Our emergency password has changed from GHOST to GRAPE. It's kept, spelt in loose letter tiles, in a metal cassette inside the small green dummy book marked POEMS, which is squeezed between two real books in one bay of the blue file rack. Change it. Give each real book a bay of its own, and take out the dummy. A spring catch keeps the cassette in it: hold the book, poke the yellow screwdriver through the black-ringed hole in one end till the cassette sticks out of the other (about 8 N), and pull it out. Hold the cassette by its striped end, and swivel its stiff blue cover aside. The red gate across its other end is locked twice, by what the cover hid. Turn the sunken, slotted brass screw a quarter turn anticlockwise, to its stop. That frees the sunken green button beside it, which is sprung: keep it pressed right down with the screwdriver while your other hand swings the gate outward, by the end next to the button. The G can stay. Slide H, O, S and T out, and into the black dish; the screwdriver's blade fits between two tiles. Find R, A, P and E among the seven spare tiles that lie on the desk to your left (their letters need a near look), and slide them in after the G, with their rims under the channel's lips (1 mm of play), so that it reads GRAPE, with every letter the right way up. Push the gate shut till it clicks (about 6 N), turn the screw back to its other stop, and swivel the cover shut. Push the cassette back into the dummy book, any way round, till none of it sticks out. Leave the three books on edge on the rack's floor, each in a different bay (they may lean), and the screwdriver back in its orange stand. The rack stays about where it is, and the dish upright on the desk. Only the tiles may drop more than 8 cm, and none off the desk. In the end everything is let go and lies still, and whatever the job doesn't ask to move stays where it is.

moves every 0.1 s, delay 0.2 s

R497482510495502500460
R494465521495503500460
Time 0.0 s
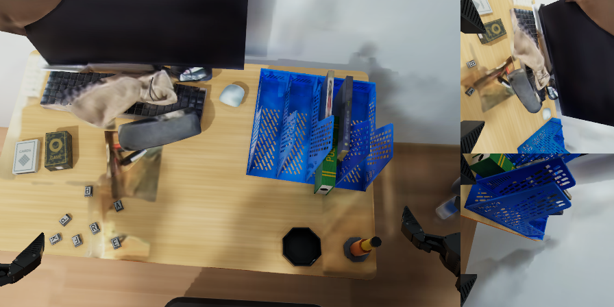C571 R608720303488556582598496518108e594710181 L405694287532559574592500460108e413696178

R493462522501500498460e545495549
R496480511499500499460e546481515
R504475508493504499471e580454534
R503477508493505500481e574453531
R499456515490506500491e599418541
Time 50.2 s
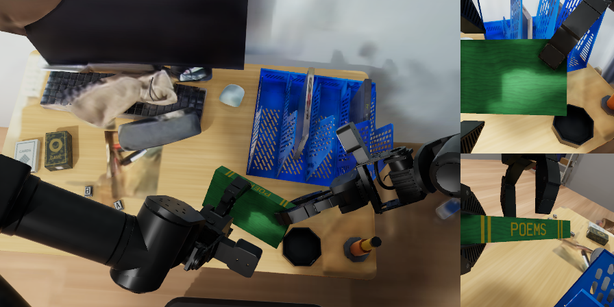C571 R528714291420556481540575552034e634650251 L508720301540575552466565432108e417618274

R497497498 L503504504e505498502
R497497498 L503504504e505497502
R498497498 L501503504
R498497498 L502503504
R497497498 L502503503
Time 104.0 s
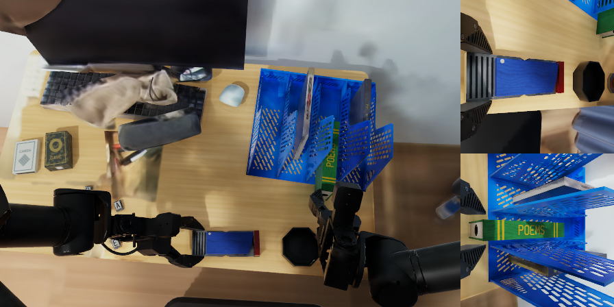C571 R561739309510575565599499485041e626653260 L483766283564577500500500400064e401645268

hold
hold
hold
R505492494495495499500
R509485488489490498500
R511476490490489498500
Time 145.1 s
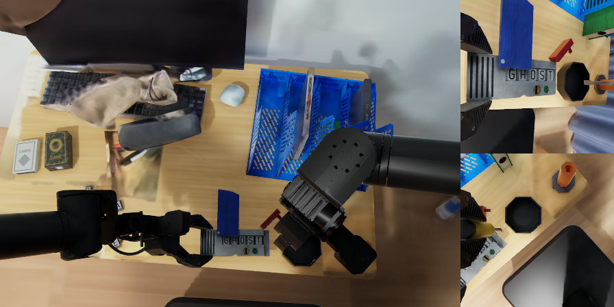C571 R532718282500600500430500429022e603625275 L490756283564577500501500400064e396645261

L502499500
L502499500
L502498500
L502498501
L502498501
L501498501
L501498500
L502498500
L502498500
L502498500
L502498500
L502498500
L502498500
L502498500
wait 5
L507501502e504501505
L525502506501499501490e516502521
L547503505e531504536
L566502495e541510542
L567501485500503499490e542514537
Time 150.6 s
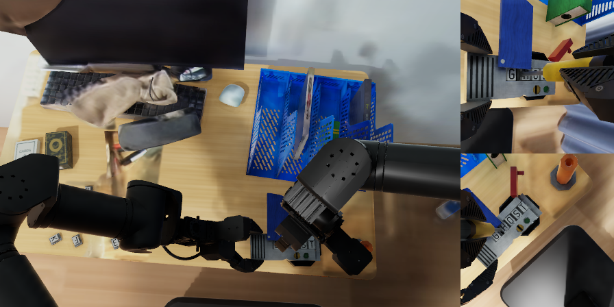C571 R534727282500600500429500430022e604631275 L520757280565576500500500400064e414649278

R501501500 L494500500
R502501500 L488500500
R502500500 L486500498
R502500499 L487499497
R502500499 L486499498
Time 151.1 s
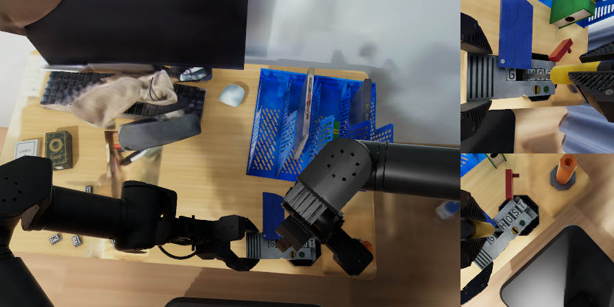C571 R534728282500600500429500430022e604631275 L516757281565576501501501400064e411649276

R502500500 L487499498
R502500500 L488499498
R502500500 L489499498
R502500500 L489499498
R502500500 L491499498
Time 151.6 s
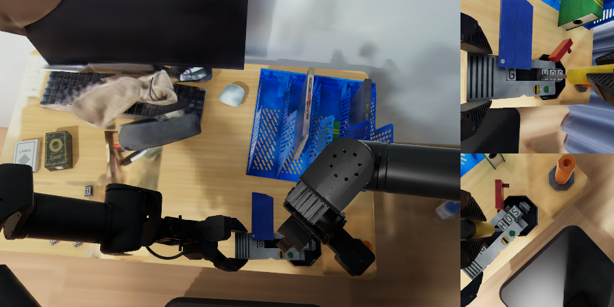C571 R535728282500600500429500430022e605631275 L509757281565576501501501400064e406648273

R502500500 L492499498
L493499498
R501500500 L493500498
R502500500 L494499498
L494499498
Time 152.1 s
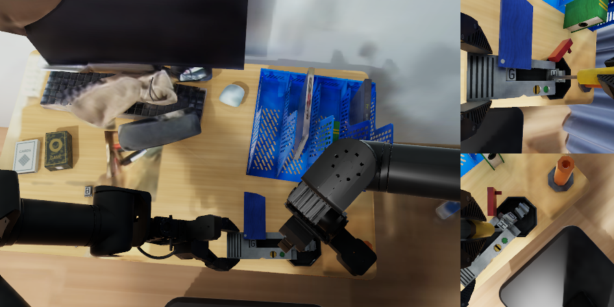C571 R536728282500600500429500430022e605631275 L505757281565576501501501400064e403647270

L495499498
L496500498
L497499498
R501500500 L497499498
L497500498
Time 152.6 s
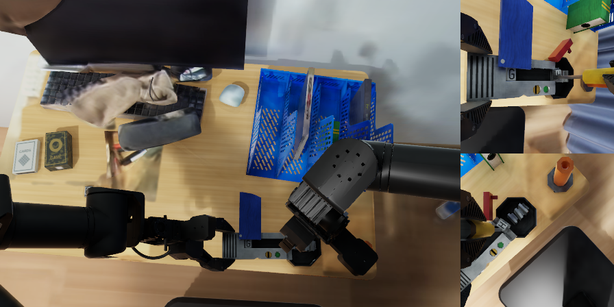C571 R536728282500600500429500430022e606631275 L502757281565576501501501400064e401647268

L497500498
L497499498
L497499499
R501500500 L498499499
L498499498
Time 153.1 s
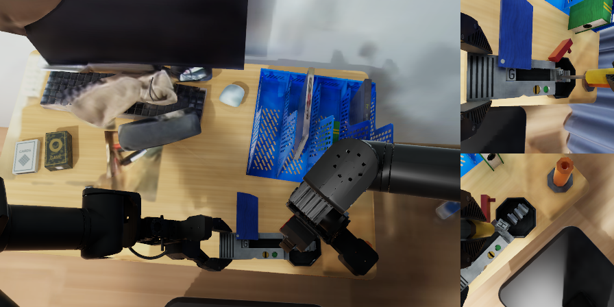C571 R536728282500600500429500430022e606631274 L500757281565576501501501400064e400647267

L498499498
L498500498
L498499498
L497500498
L497500499
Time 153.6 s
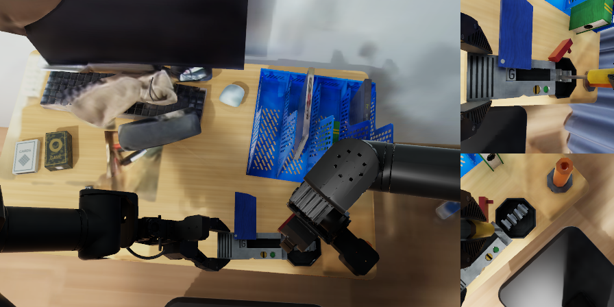C571 R537728282500600500429500430022e606631274 L499756281565576501501501400064e399647266

R501500500 L497500499
L498500499
hold
hold
hold
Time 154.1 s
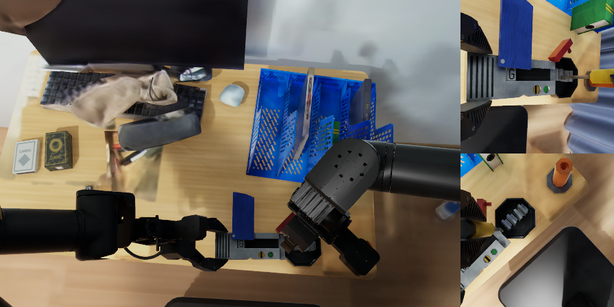C571 R537728282500600499429499430022e606631274 L498757281565576501501501400064e398647264

hold
L488505504500500499490e491508488
L459519510e476523466
L444528510e475524459
L465519506500497501490e488512478
L492504501
L502498501
hold
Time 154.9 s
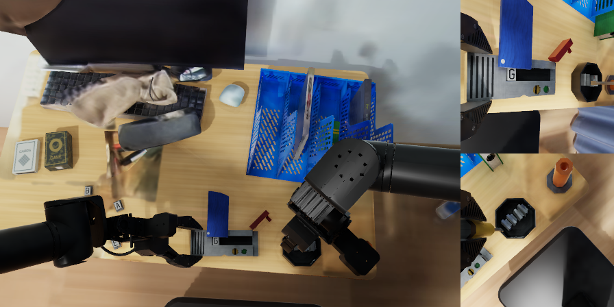C571 R537728282500600500429499430022e606631274 L483764283565576501501501400064e391654253

hold
L500501500
L500502500
L500503500
L500503500
L500502501
L500503501
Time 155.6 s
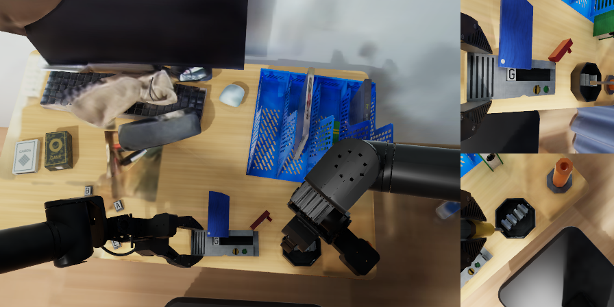C571 R537728282500600500429499430022e606631274 L483764283565576501501501400064e391654253

L501503501
L500502500
L500502500
L500503500
L500503501
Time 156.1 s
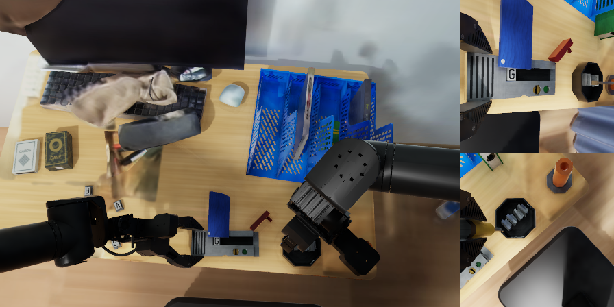C571 R537728282500600500429499430022e606631274 L483765283565576501501501400064e391654254

L499503501
L500500500
hold
hold
hold
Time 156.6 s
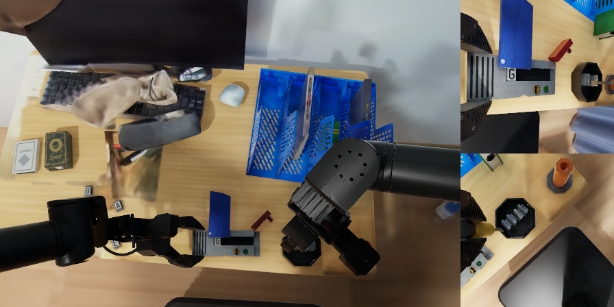C571 R537728282500600499429499430022e607631274 L483765283565576501500501400064e392655255

hold
R505498505500503500490e505500497
R520491517501511500490e519498490
R539483531503522499490e535496479
R556476538503531498490e546496468
R567473535502535499490e550498460
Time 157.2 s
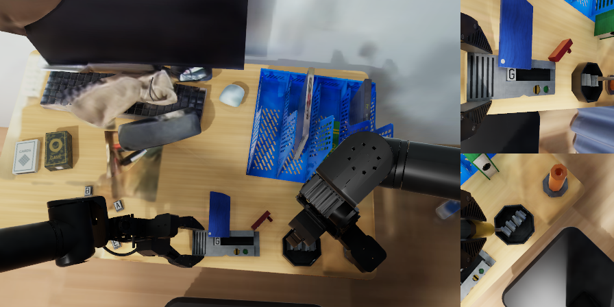C571 R543725286500600500422500438022e612631270 L483765283565576501501501400064e392654255

R570473528501535501490e549501454
R565476517500532502490e541505455
R552481509499526502490e530506462
R532489504499516502490e517504476
R513495502500506501490e507502490
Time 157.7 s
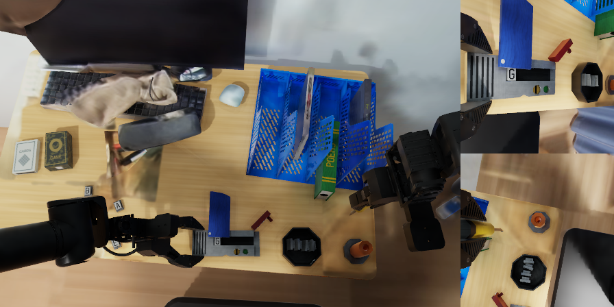C571 R578712298501600500400501495022e633631251 L483765283565576501501501400064e392654254

R503499501
R500499500
hold
hold
L500500500500500499514
L500500500500500499511
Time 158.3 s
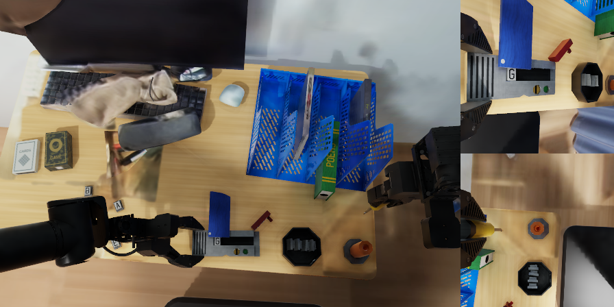C571 R581711298500600500400500500022e637632246 L483765283565576501501501400064e391654254

L500500500500500500509
hold
hold
hold
hold
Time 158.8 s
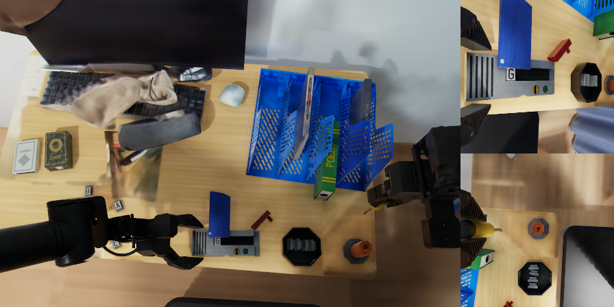C571 R581711298500600500400500500022e637632246 L483765283566575501501501400073e391654253

L500487500
L500473500
L501468501500501499460
L501470501501501499460
L501484501501500500469
L502494499500500500487
L500500499
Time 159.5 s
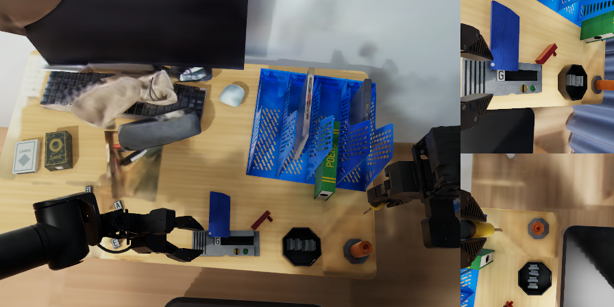C571 R581711298500600500400500500022e637632246 L483753284566575502501501400037e387651246

hold
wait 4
L498502499499500501500e501499502
L493506501497498504500e503493508
L483512504495496509500e506485516
L470515508493494514500e510476521
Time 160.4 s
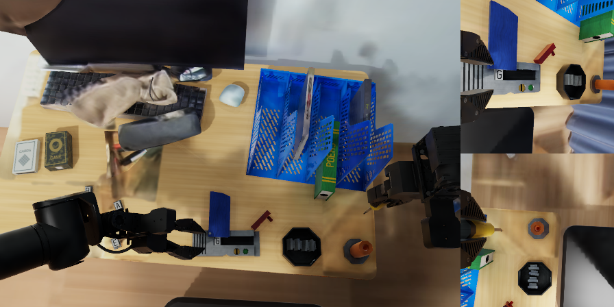C571 R581711298500600500400500500022e637632246 L482754283564577500502498400034e388648248

L453516511492491518500e513468522
L435513515493489522500e515460519
L417506517494486526500e516454513
L406496518496483527500e517451507
L404485517498483526500e516453500
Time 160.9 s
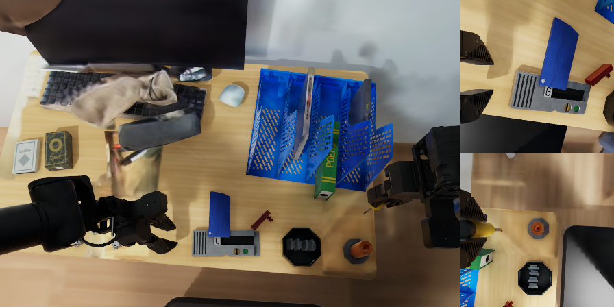C571 R581711298500600500400500500022e637632246 L456761289535594497523488403034e394633256

L411478512499483523500e514458495
L430477508500486517500e511467493
L456483504501491510500e507480494
L481492502501496504500e502492497
L496498501
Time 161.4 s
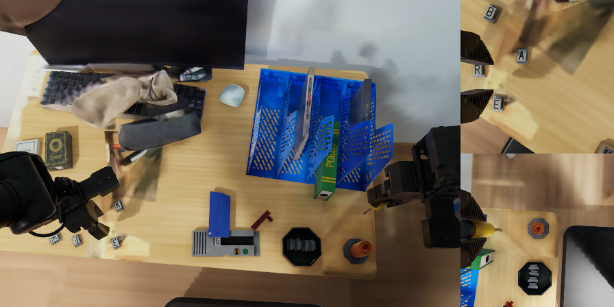C571 R581711298500600500400500500022e637632246 L419753294503600499549498413034e400615256

L500500500
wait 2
L499509501e499507505
L499527502e497522513
L499542500e495533517
L499537497e496530513
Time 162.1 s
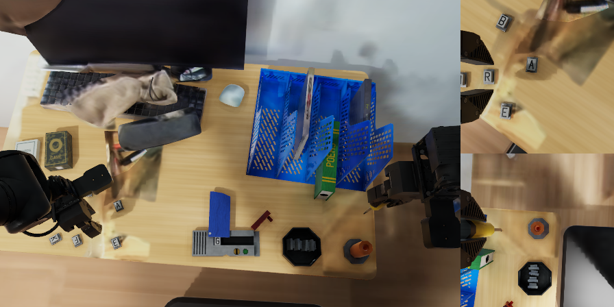C571 R581711298500600500400500500022e637632246 L416756296500600500551500414034e401616257

L499518497e498514506
L500504501
hold
hold
hold
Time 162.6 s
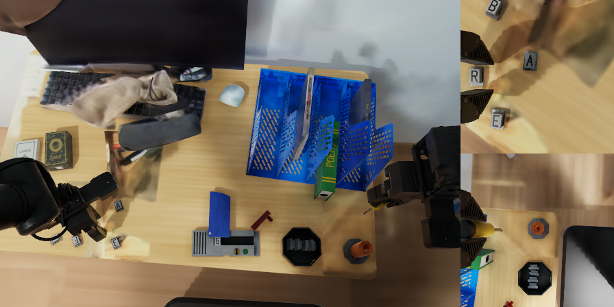C571 R581711298500600500400500500022e637632246 L416766295500600500551500414034e400624261

L500500501500500500465
L500500500500500500465
L500500500500500500476
L500500500500500500482
L500500499500500500482
L500500499500500500482
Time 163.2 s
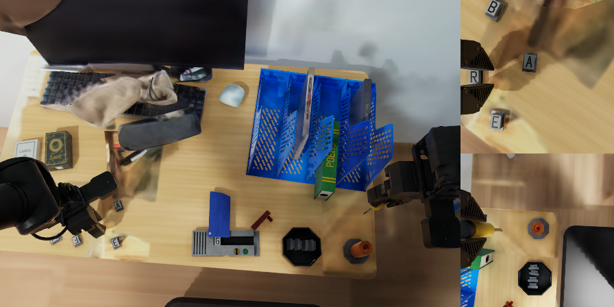C571 R581711298500600500400500500022e637632246 L416766295500600500551500414019e400622260

L500485500
L501470500
L501463501
L500463499
L500478499
L500493500
L500500497
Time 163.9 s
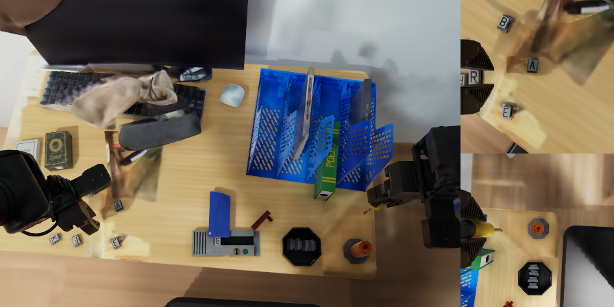C571 R581711298500600500400500500022e637632246 L416751295500600500551500414019e401614255

L500500498
L500500498
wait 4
L501499501e501500501
L503498506501501502490e504499505
L505497515502502504490e509498511
L511495522502503505490e513499516
L516494528503504506490e517500520
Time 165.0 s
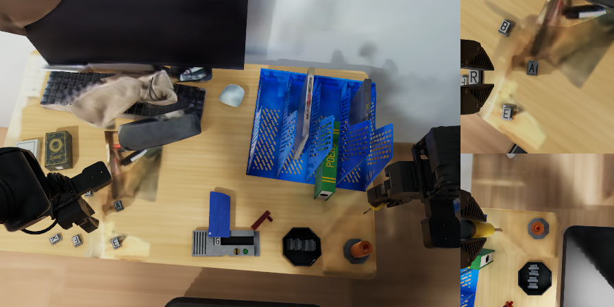C571 R581711298500600500400500500022e637632246 L417750298498600501550502413019e403612257

L525494532504506506490e521500524
L534496532504507506490e525503527
L545497529503508506490e528506529
L557499525503509505490e531509530
L568501519502510503490e533512530
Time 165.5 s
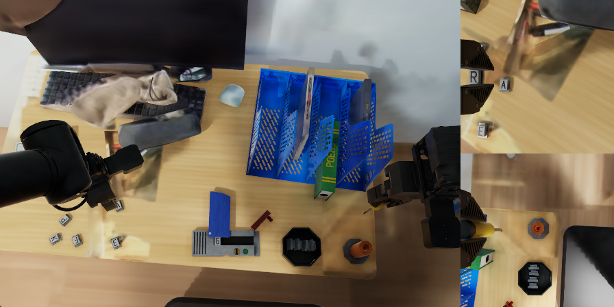C571 R581711298500600500400500500022e637632246 L430747312486599508541513410019e414613268

L576503509501510501490e535515529
L582504500500511499490e536518527
L585504489498512498490e536520524
L587502480497511497490e536523522
L586500471496511496490e534524519
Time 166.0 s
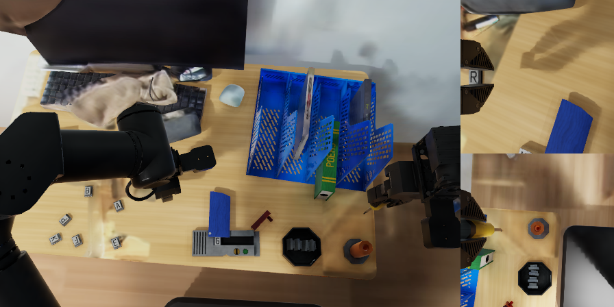C571 R581711298500600500400500500022e637632246 L468748314485598511523515404019e432620282

L582498465495511495490e532524515
L574496462495510494490e529523512
L565493462495508494490e525521509
L555491464495507494490e522518506
L544491470496506495490e518515504
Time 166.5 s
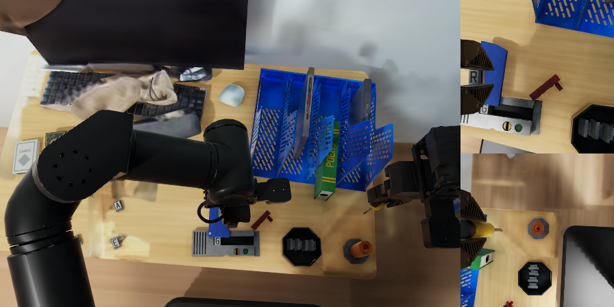C571 R581711298500600500400500500022e637632246 L503747297493600506508506401019e447630289

L531493478497505497490e513512503
L519495487498503498490e508508502
L508498495e502503501
L502500499
hold
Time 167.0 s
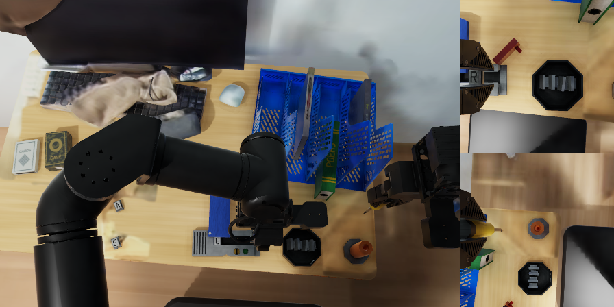C571 R581711298500600500400500500022e637632246 L519743285498600500500500400019e455637290

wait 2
L509521502499499500490e510515502
L522561503e529541503
L522571498e533548500
L508540493e517527499
L501510499
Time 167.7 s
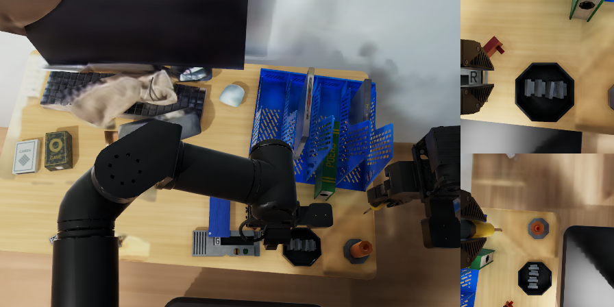C571 R581711298500600500400500500022e637632246 L526761285499600500500500400019e461645291

hold
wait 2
L497501501
L495501501
L494501499
L495501499e490512500
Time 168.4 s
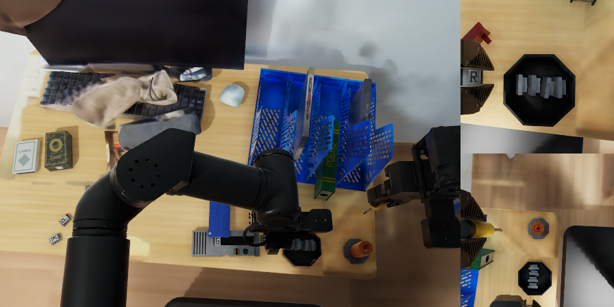C571 R581711298500600500400500500022e637632246 L525764285498600499501499400019e463651291

L495501500e489514500
L498501497
L498501498
L498502500
L497501500e494509499
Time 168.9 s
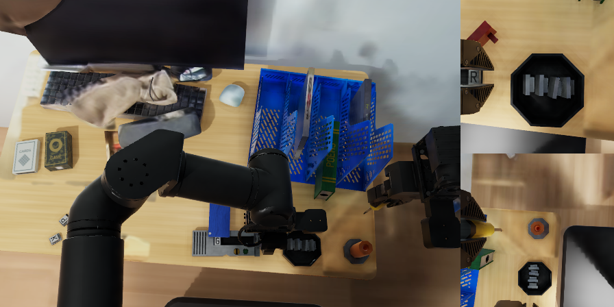C571 R581711298500600500400500500022e637632246 L523765285498600499501499400019e460654291

L497500500e493509499
L497500498
L498500498
L497501499
L497500499
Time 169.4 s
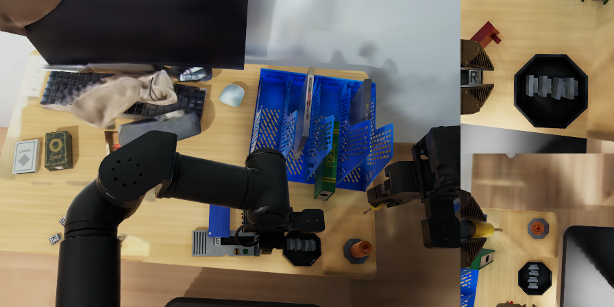C571 R581711298500600500400500500022e637632246 L522765285499600499501499400019e458656291

L497500499
L497500499
L497500500
L496500500
L496500500
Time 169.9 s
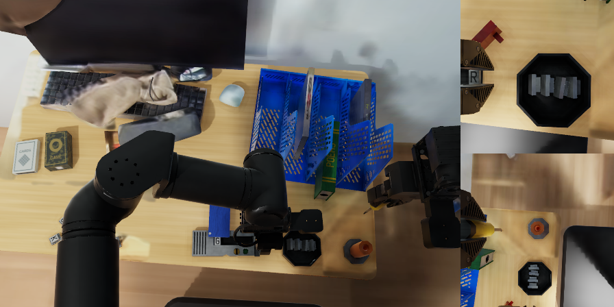C571 R581711298500600500400500500022e637632246 L521765285499600499501499400019e457656291

L496499500
L497499500
L498499500
hold
hold
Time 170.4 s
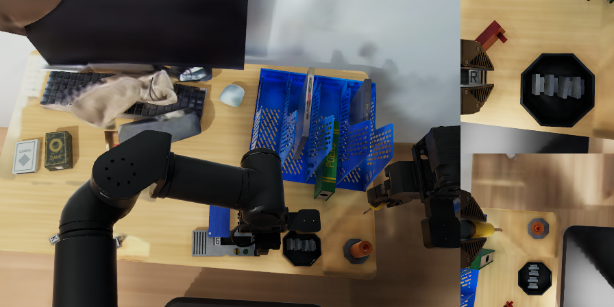C571 R581711298500600500400500500022e637632246 L520765285499600499501499400019e456656291

hold
L499500501501500500514
L499500500501500500506
hold
hold
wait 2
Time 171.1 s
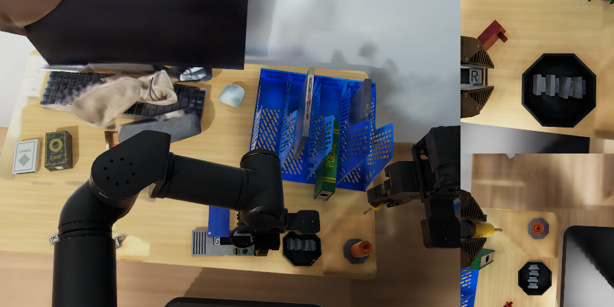C571 R581711298500600500400500500022e637632246 L520764285499600500500500400025e456656291

L503499500
L505497500
L506494501
L506493502
L504482502
L502471501
L500456503501500500509
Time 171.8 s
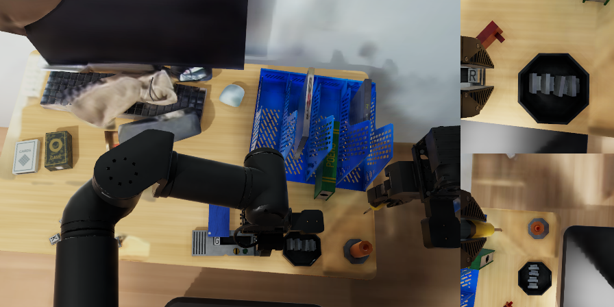C571 R581711298500600500400500500022e637632246 L521762285498600499501499400025e457654291

L497447503501500500509
L499466505501500499507
L501489504
hold
hold
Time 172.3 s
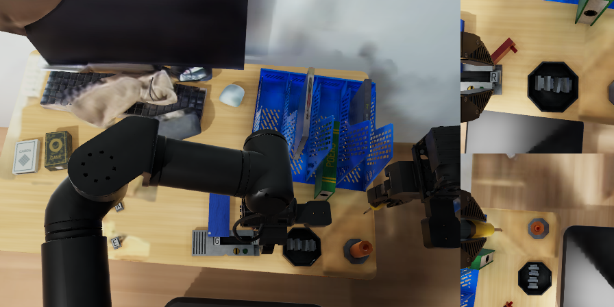C571 R581711298500600500400500500022e637632246 L521744285499600500501500400032e454643291

hold
L494502506501499500500e496498500
L475505524503496502500e483492498
L448509547505491504500e467485495
L423509562507487504500e451479490
L401506564507486504500e440476482
L387502554505486503500e434476473
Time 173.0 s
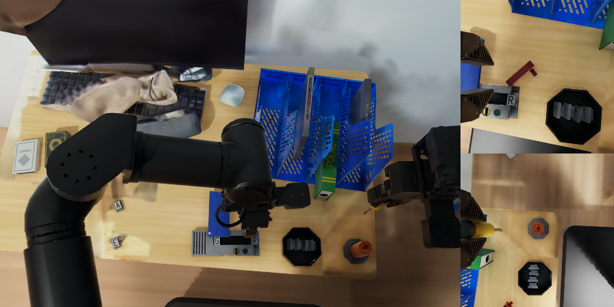C571 R581711298500600500400500500022e637632246 L507746299496600505510505401033e444640289

L384500536502486501500e433479465
L388501515500487500500e435486458
L402504494497490498500e441494454
L423508478495493495500e450500455
L445510471494495494500e461504459
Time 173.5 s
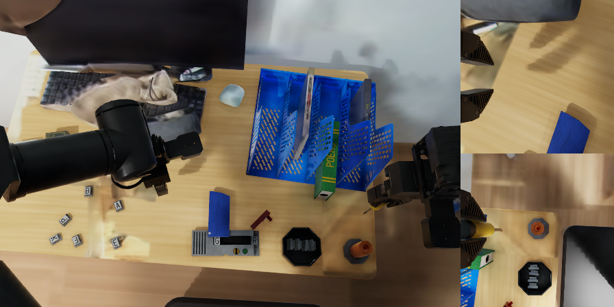C571 R581711298500600500400500500022e637632246 L452748320493599508532510406033e412631274

L465509472495497495500e473507468
L482506482497499497500e484505481
L494502493e494502492
hold
hold
